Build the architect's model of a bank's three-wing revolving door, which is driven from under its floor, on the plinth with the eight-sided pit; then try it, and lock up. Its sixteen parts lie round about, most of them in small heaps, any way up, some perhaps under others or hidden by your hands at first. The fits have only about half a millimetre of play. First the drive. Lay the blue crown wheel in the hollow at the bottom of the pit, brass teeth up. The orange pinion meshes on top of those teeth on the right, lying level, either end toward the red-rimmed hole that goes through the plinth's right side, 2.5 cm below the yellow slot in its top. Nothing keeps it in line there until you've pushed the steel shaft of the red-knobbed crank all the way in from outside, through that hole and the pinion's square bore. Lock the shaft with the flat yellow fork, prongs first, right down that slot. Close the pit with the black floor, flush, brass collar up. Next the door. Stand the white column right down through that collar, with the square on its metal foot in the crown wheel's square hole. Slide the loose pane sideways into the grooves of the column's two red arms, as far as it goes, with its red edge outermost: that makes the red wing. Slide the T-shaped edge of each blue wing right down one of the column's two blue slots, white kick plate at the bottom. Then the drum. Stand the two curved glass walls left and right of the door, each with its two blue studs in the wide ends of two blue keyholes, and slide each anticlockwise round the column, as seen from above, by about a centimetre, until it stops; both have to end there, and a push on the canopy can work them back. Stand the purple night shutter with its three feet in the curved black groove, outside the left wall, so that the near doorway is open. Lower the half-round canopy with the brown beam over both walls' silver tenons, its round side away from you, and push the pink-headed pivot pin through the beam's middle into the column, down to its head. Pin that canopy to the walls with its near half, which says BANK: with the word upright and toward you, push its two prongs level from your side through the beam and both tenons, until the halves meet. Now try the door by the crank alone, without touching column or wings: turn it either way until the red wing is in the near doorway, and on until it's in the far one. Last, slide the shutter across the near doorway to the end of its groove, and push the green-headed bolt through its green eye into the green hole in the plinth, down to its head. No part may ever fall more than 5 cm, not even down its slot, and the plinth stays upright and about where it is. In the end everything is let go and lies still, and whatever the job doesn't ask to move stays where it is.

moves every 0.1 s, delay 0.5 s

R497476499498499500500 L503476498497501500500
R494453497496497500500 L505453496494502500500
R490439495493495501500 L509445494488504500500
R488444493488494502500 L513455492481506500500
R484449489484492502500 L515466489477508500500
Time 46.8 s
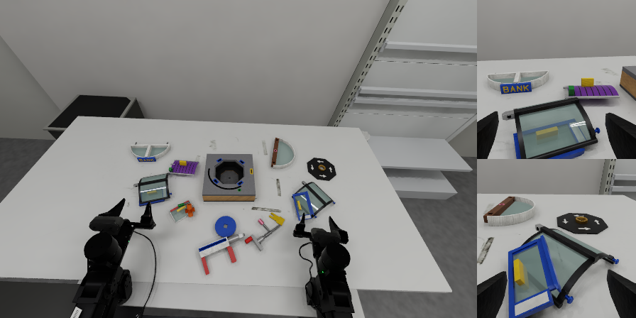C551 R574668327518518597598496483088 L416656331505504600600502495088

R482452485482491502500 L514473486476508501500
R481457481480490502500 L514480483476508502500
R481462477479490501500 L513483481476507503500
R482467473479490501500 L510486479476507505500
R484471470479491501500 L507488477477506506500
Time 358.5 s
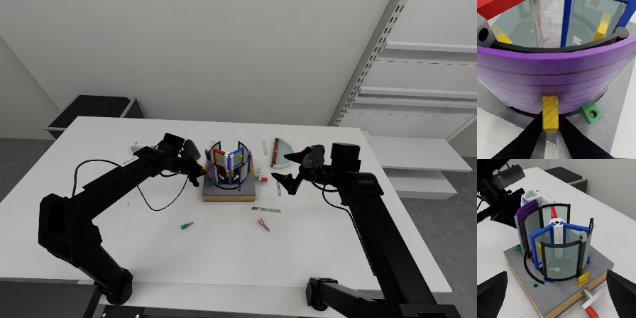C551 R532622349424538552557502582087 L470657363563571532545500411010

L500505500
L500504500
L500504500
L500504499
L499505499
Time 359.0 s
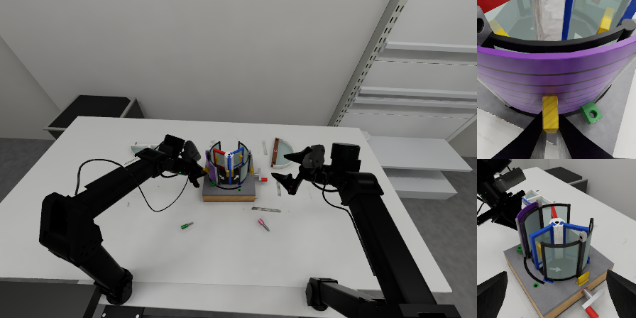C551 R532622349424538552557502582087 L470659363563571532545500411010

L498506499499500501491
L498506498
L497507498498499502491
L496508497498499503491
L495509496497499503491
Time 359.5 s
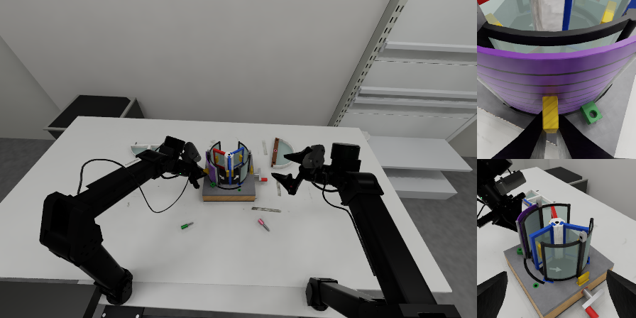C551 R532622349424538552557502582087 L470660363563571532545500411010

L494511496497498504491
L494511496497498504491
L500500500500500500491
hold
hold
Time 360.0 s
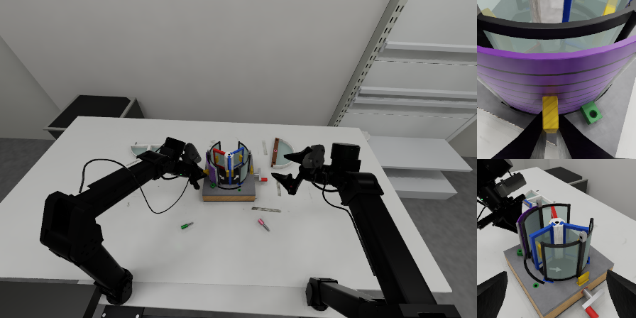C551 R532622349424538552557502582087 L470661363563571532545500411010

hold
R502509513496506498460 L499502500500500501516
R504517526493511497460 L499501500500500501516
R504516525493511497473 L499501500500500500512
R505515525494512497492 L493495496
R506517529493514497500 L488489493
R505515524494512497500 L489488494
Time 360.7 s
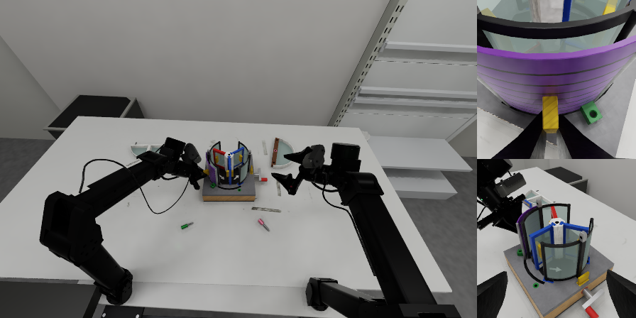C551 R533623350425539553558502581073 L470661363563571532545500411012

R505514522495512498500 L486483493500500499540
R505513524496512498500 L481476491500500498540
R506516525495513498500 L480473490501499497540
R506516524496513498500 L482472490503500494530
R505515524496513498500 L482470490503499492518
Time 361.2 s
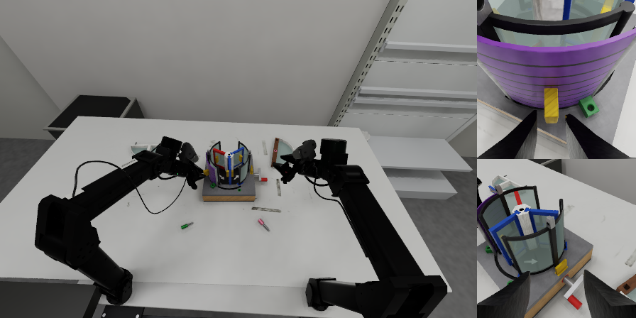C551 R535632362438550560572507569046 L467658362563570533546500411024

R506515524496514498500 L483468491504499491506
R506515523497514498500 L485467490505499490500
R506515523497514498500 L485467489506500489500
R506515523498514498500 L485467488506500489500
R506515522498515498500 L486468486507500489500
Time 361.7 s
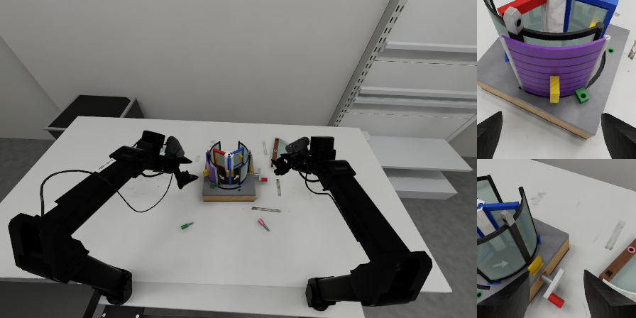C551 R537640372451557566584509554046 L458645358568564536548499412086

R506515522499515499500 L487468484507500489500
R506515521499515499500 L487467484507501489500
R507518524499517498500 L493480491505501494500
R508521526500520498500 L498493496
R509524527501522498500
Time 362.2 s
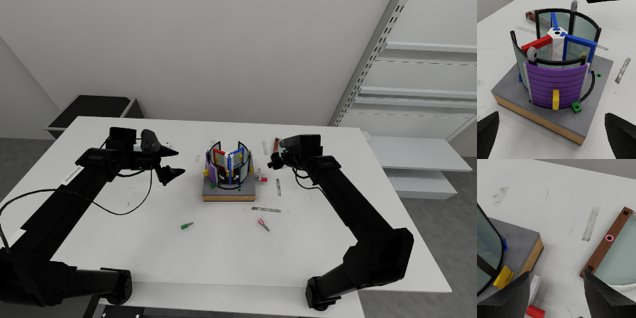C551 R540648381468563571593507535046 L451629354577547543549499413087

R510523527502522498500
R509522526503522498500
R509521523504520498500
R506514516503514499500
R506510514503510500500
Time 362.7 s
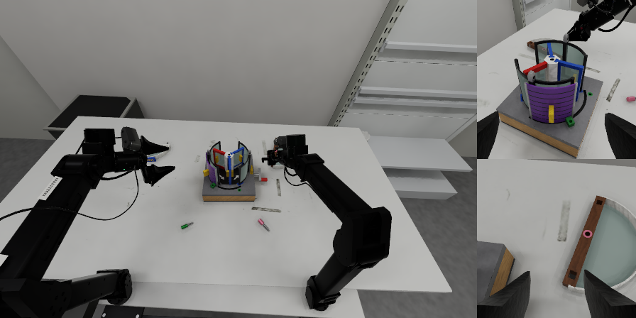C551 R543658392490565575599504510046 L447621350581537545548500412087

R505509514503507500500
R504511513502506500500
R504510511501505500500
R504507509501504500500
R504506508501504499500
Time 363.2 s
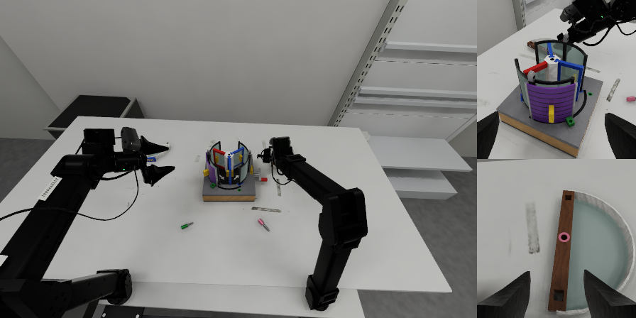C551 R546667400510563577599501486046 L447621350581537545548501412087

R504506507501504499500
R504507507501504499500
R504507507501504500500
R504506506501503500500
R503503504
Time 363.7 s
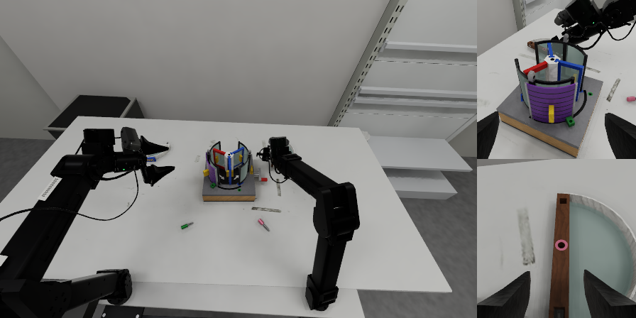C551 R546671404514562577598501482046 L447621350581537545548501412087

R503502503
R502502502
R502502502
R503502502
R502502501
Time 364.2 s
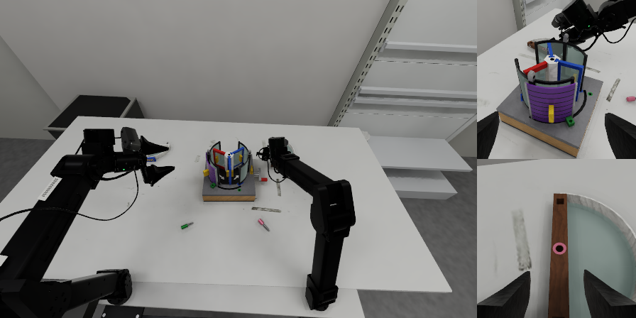C551 R547673406516562577598501479046 L447621350581537545548500412087

hold
hold
hold
hold
R503508510500501501500
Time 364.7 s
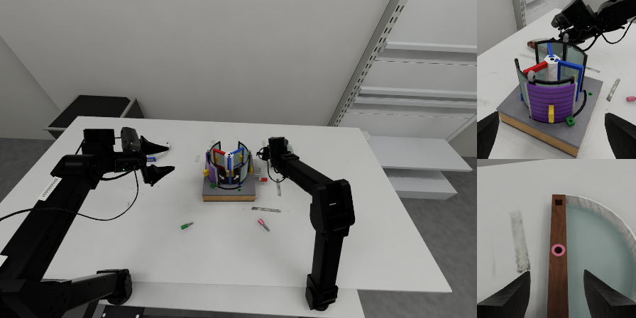C551 R547673407517561577598501478046 L447621350581537545548500412087

R505515519
R505517519
R502513516500499502500
R499507512
R500505509
R499504506
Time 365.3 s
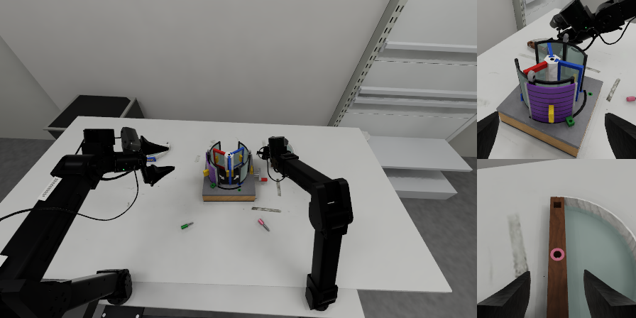C551 R549676411518561577597501476046 L447621350581537545548500412087

R499503505
R499503504
R498503504
R498502502499499500460
R498501501499499500460
